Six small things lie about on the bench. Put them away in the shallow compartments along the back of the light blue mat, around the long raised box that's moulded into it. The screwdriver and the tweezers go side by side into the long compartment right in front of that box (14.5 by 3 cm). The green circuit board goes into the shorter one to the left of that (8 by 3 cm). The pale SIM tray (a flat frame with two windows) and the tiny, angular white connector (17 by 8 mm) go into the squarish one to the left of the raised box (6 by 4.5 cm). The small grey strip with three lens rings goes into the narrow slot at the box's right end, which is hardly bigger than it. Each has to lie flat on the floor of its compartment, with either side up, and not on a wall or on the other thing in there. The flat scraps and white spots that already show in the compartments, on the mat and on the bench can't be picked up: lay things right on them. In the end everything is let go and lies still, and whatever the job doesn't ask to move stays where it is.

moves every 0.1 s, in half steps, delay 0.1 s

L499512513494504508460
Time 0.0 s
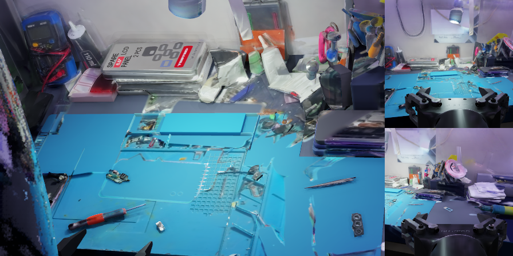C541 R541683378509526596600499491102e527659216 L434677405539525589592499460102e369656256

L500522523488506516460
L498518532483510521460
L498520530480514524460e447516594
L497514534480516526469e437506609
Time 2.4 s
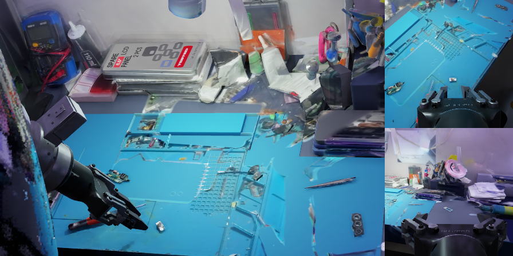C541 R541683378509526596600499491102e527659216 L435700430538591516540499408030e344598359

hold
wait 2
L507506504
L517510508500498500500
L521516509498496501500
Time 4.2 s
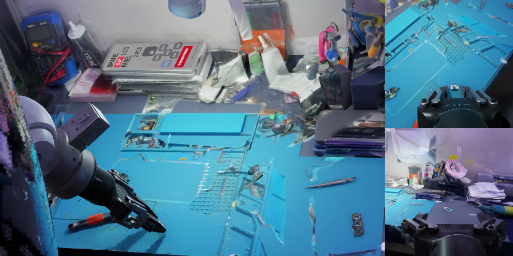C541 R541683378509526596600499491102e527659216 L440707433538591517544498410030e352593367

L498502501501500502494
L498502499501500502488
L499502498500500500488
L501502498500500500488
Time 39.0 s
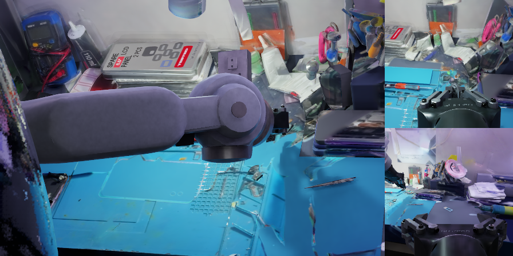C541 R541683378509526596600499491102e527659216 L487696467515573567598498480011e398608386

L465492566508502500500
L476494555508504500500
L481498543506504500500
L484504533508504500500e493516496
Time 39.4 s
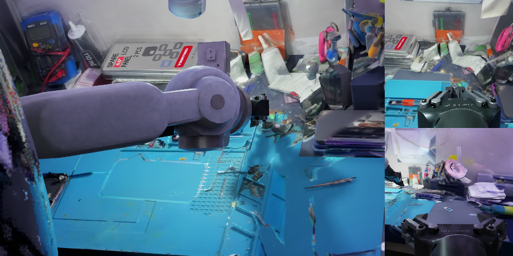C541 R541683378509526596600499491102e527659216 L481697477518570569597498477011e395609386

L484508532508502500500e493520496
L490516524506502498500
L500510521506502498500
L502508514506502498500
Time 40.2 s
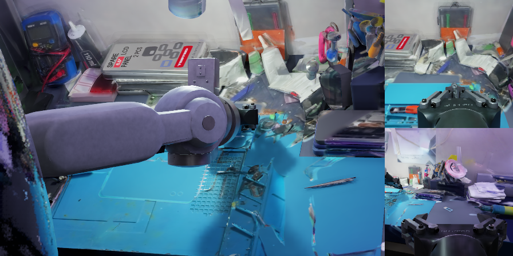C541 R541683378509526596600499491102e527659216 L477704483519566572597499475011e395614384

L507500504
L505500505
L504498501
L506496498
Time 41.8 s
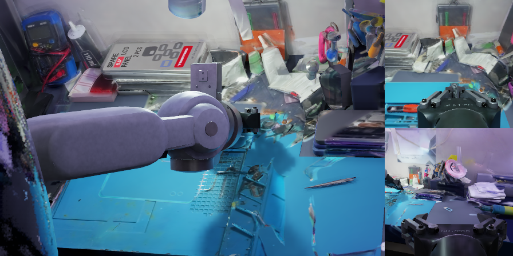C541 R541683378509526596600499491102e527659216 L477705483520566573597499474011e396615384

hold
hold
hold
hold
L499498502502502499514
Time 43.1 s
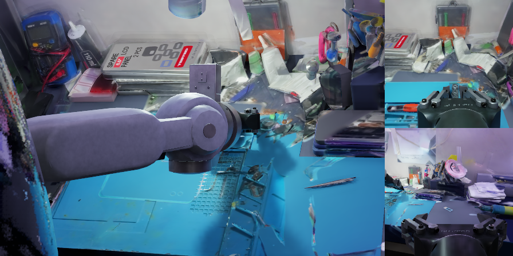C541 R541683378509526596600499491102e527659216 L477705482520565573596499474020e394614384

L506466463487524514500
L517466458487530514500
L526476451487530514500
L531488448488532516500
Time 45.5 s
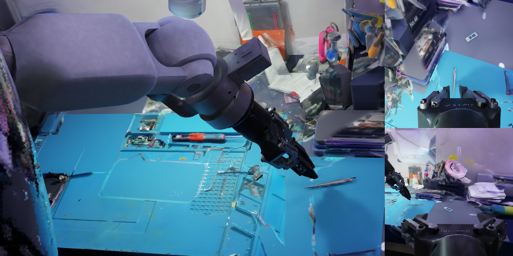C541 R541683378509526596600499491102e527659216 L502700440548588503508499400020e406586388

hold
hold
hold
hold
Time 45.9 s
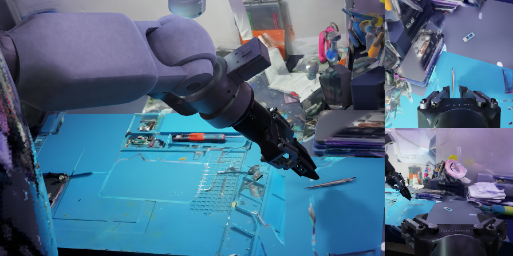C541 R541683378509526596600499491102e527659216 L503700440549587501505498400020e408587388

hold
L511506501
L522512504
L526516503
L524514504
L516506504
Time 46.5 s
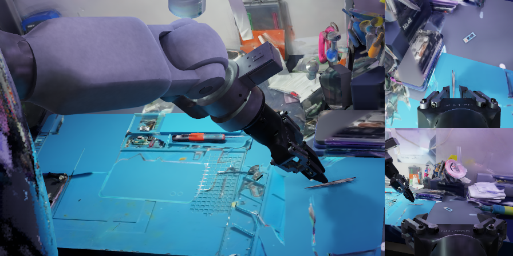C541 R541683378509526596600499491102e527659216 L506703440548588501504499400020e411589388

L513506503
L513508503
L514510498e500522500
L510506499e496520501
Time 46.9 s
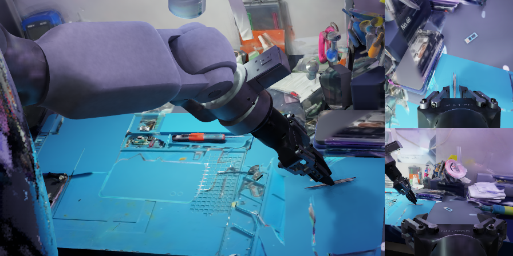C541 R541683378509526596600499491102e527659216 L509706440548588501504499400020e413592388

L504506501
L501508504
L501508502
L502504501
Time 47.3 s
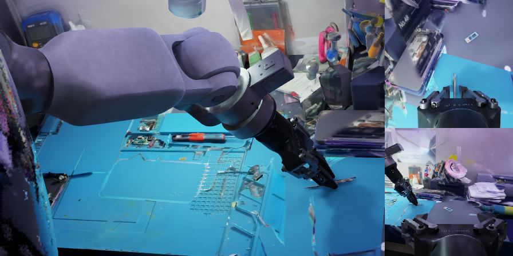C541 R541683378509526596600499491102e527659216 L509707441549587501505499400020e413595388

L502506499
L501506498500500500494
L501504496500500500494
L499504496500500500490
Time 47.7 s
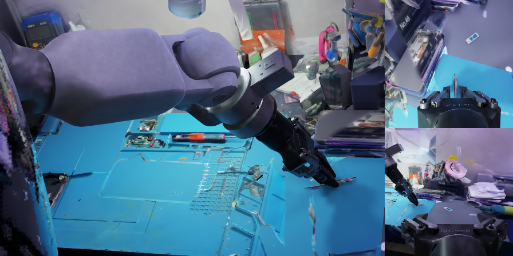C541 R541683378509526596600499491102e527659216 L510707441549587501505499400017e414595388

L499504496500500500491
L498504499500500500493
L498504501500500500495
hold
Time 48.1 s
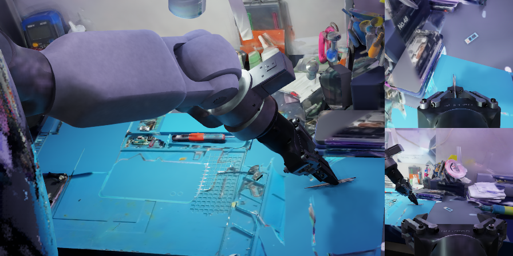C541 R541683378509526596600499491102e527659216 L510708440549587501504499400004e414595388

hold
hold
L498502501501500502504
hold
Le496508499
Le494508500
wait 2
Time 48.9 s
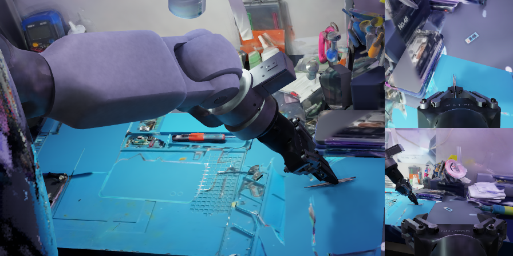C541 R541683378509526596600499491102e527659216 L510708441549587502504499400003e413596388

hold
hold
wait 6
L498490499
L498480499502500499500
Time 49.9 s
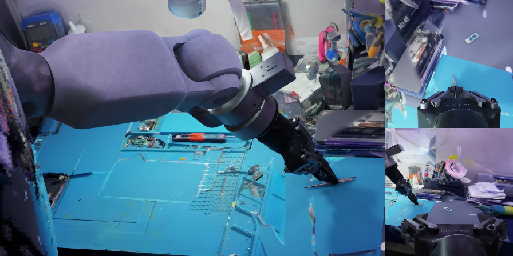C541 R541683378509526596600499491102e527659216 L510708441549587502505499400003e412595388

L490466509512502497500
L484454517521504494500
L473458522521506494500
L467470522517508495500
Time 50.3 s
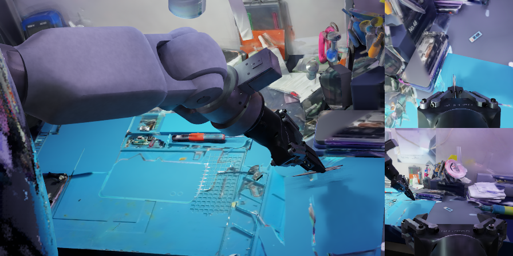C541 R541683378509526596600499491102e527659216 L505703444550586510504509401003e406591388

L461478530517508495500e447496496
L460480534517506495500e448502494
L466480533515506494500
L467482530513508496500
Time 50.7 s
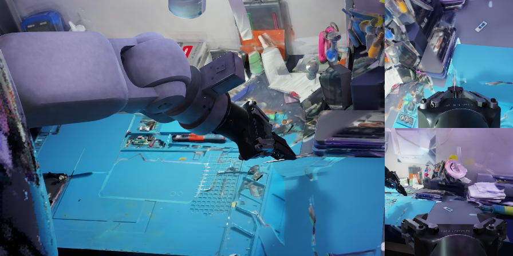C541 R541683378509526596600499491102e527659216 L495700450552583518499522402003e396590387

L458484537512506499500
L459482540512506499500
L458484541510508499500
L456484543510508499500
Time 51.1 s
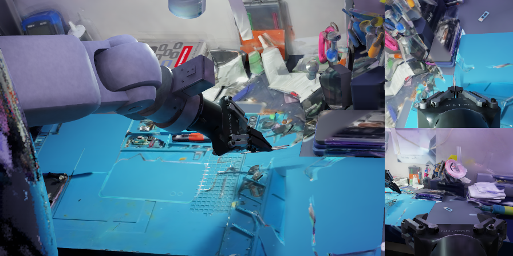C541 R541683378509526596600499491102e527659216 L486699456554582522494529405003e390589386

L455486546508508500500e478512496
L456488543506508500500e482516497
L467490538504506499500
L475490530502508501500
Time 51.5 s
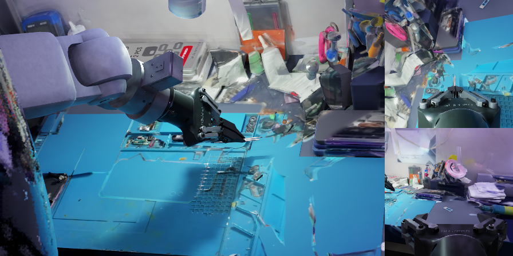C541 R541683378509526596600499491102e527659216 L476699463554581522488533406003e387591385

L477494527502510501500
L478498527501510502500
L485500521
L491500519501504502500
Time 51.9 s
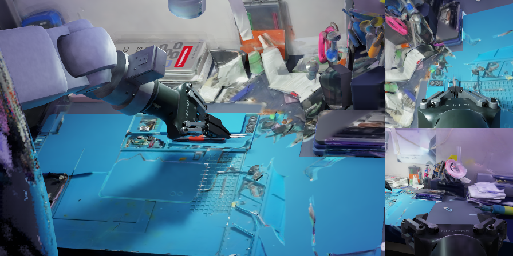C541 R541683378509526596600499491102e527659216 L471700467554582518481533407003e389593386

L493506512498508501500
L490508515498506501500
L494500514
L503498510500502500500
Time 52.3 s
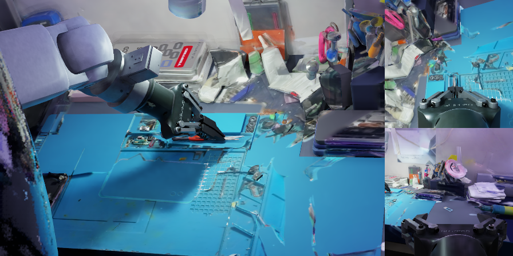C541 R541683378509526596600499491102e527659216 L468702469553583514477531408003e392596386

L509502504
L507506504499502498500
L505502503
L507500504
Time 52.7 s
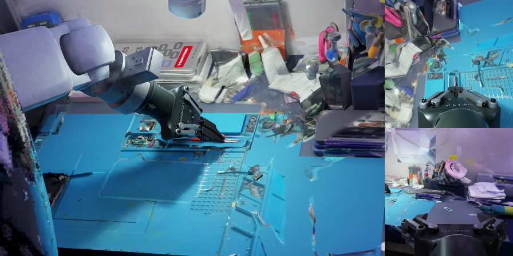C541 R541683378509526596600499491102e527659216 L468705470553584513475530408003e394598387

L511498503
L511496501
L509492504
L509490504
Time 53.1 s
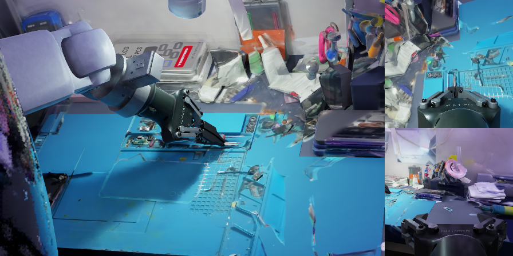C541 R541683378509526596600499491102e527659216 L468706470553584513475530408003e395599387

L509490504
L509492502
L509492502
L506494500
L502496501
hold
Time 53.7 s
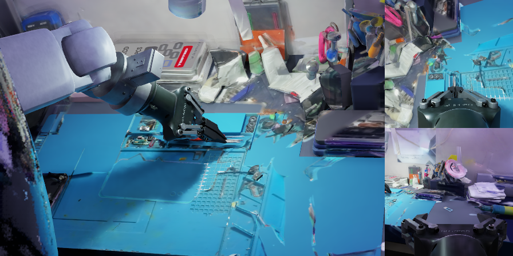C541 R541683378509526596600499491102e527659216 L469705470554583513476530408003e395600387

hold
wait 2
L500498500500502500514
L500498500500502500508
L496490499500500500540
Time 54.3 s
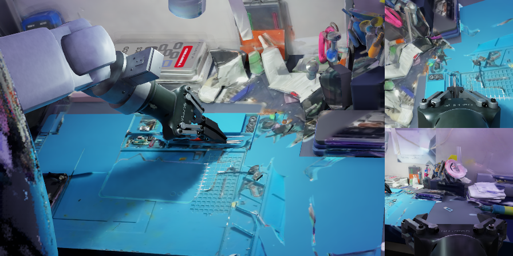C541 R541683378509526596600499491102e527659216 L469704470554583513475530408009e395599387

L493482496500500500540
L497468490498492501532
L507464479496486499513
L535474463495486495500
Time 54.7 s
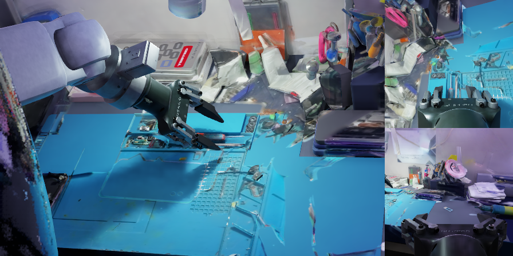C541 R541683378509526596600499491102e527659216 L468700470553584515480530407051e392596386

L553488454495486495500
L563494449494488493500
L562494454494488493500
L557498459495486495500
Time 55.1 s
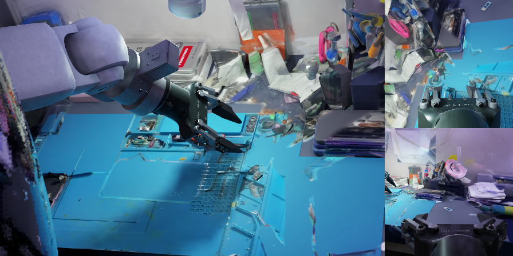C541 R541683378509526596600499491102e527659216 L477698463554582519492527404053e388591385

L561496458495486495500e493514498
L565496457494486493500e494520500
L562500455494486493500
L558502455495486495500
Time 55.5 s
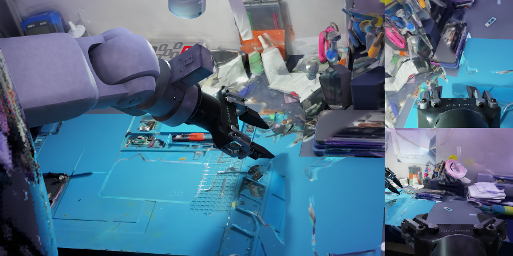C541 R541683378509526596600499491102e527659216 L488697456554581523504524403053e387593385

L562500455494486493500
L562502454494486493500
L560504456494486493500
L562504455494488493500
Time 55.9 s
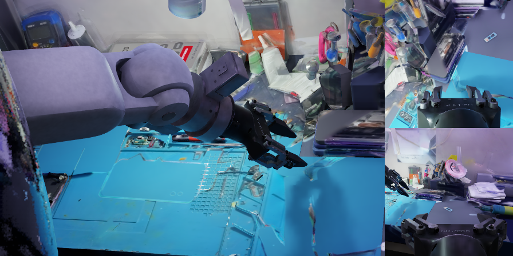C541 R541683378509526596600499491102e527659216 L500697449554580527517521404053e389596386

L558504457494488493500
L558506457496486493500
L560506456496486493500
L560508454493486491500
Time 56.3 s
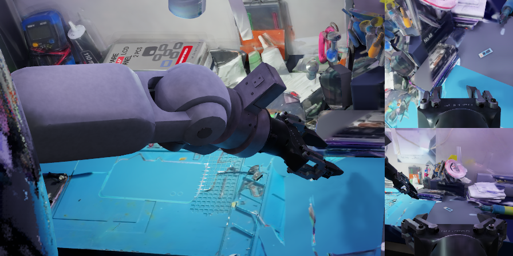C541 R541683378509526596600499491102e527659216 L511698442555578531529517406053e394601386

L559506458493486491500
L557506459494486493500
L559504458493486491500e540516501
L536504473496492495500e528498503
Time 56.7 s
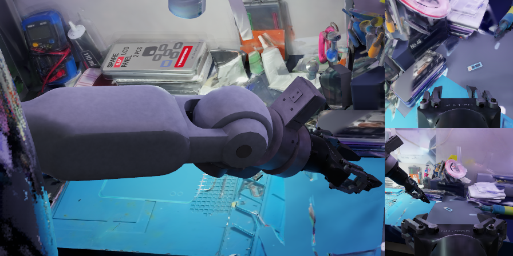C541 R541683378509526596600499491102e527659216 L523698434555576534540512409053e400607386

L522506481497494497500
L521502488496488495500
L531504479495486491500
L532504474495486491500
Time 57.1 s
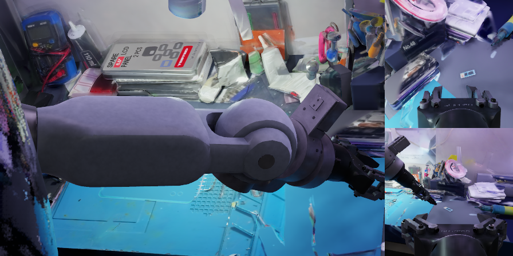C541 R541683378509526596600499491102e527659216 L528699431555575537548508413053e404609386

L518504484496492495500
L518500484496494495500
L516502489496492495500e515502500
L518504484496494495500e516502500
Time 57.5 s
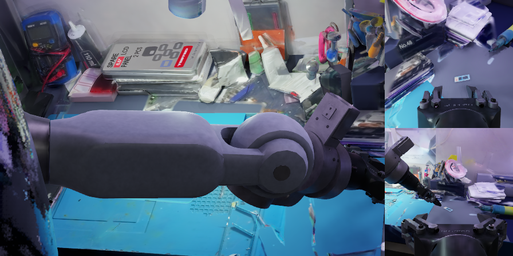C541 R541683378509526596600499491102e527659216 L532699428556573540554504416053e406612386

L514504490497494497500
L510502493497494497500
L514502490497494497500
L514502492499494496500
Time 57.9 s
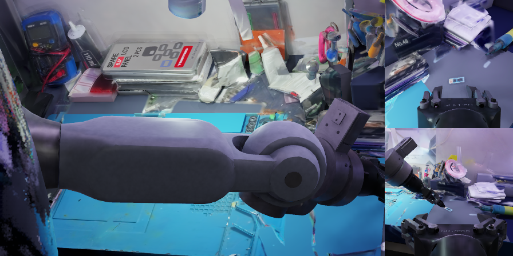C541 R541683378509526596600499491102e527659216 L535700426556572541558501419053e409613386

L512502490
L503504495
hold
hold
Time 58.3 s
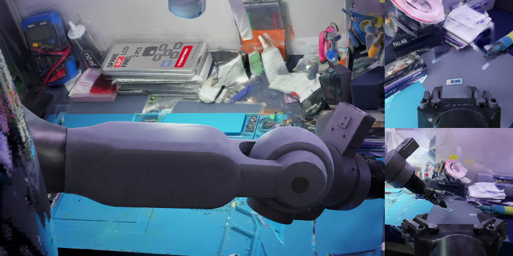C541 R541683378509526596600499491102e527659216 L536700425556572542560500420053e411615385

hold
L512506505
L520514513
L522518519498498501500
L516520520
L510512514
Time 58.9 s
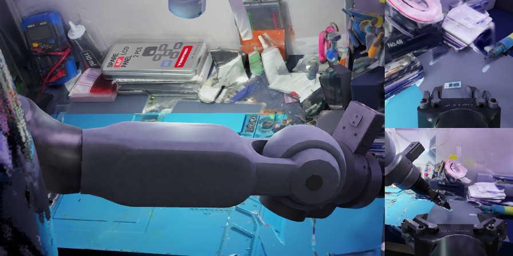C541 R541683378509526596600499491102e527659216 L541702427556572541560499420053e414616385

L507512510e507520494
L507514509e506522492
L506516507
L504508507
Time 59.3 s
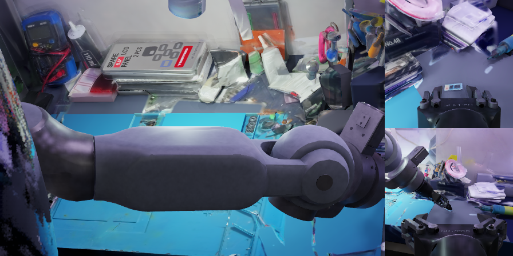C541 R541683378509526596600499491102e527659216 L542705428556572541560499420053e417619384

L502510506
L501514502
L500514500
L500510500
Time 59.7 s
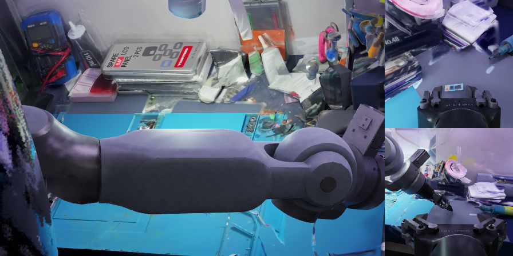C541 R541683378509526596600499491102e527659216 L543707429556572541560499420053e418620383

L500508500
L498506501502498499494e499512496
L498504501500498500494e497512497
L499502498500500500488
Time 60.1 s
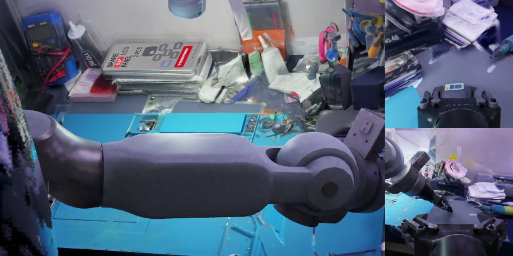C541 R541683378509526596600499491102e527659216 L543708429556572542561499421050e418621383

L498502501500500500488
L496504501500500500488
L496504501500500500488
L498502501500500500488
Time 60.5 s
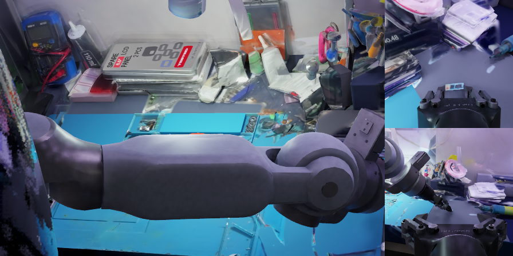C541 R541683378509526596600499491102e527659216 L543708429556571542561499421039e418622382

L498502501501500502494
L498502501500500500494
L498502501500500500494
L498502501500500500504
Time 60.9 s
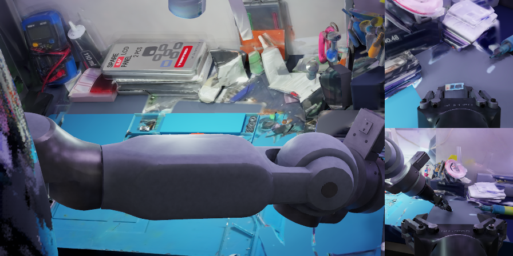C541 R541683378509526596600499491102e527659216 L543708429556571542561499421039e417622383

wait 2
L500492500
L500480500
L497460503498496501500
L496442507500494500500
L486434516501494498500
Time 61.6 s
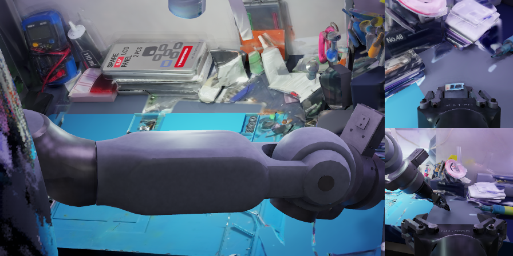C541 R541683378509526596600499491102e527659216 L541705430553573543563500422039e416621383

L471442523499494498500
L455460533499494498500
L453472534499494498500
L449484533499494498500
